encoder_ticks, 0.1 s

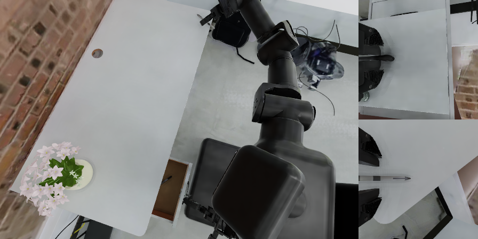R joints 5 -69 -40 -64 -38 69 23, 329 -827 12, 49 -29 -82, -51 -86 0, 39. L joints 49 24 -34 -101 102 -30 -44, 162 139 -182, 97 -16 -17, 17 -4 99, 9. Camera 237 10 778, 8 -28 -96, -96 -29 0
2106,1268,1590,1318,1613,2830,2315,39,2604,2321,1661,904,3211,1702,1549,9

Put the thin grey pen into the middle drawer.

2102,1266,1596,1322,1612,2828,2314,7,2584,2323,1663,894,3213,1709,1577,0
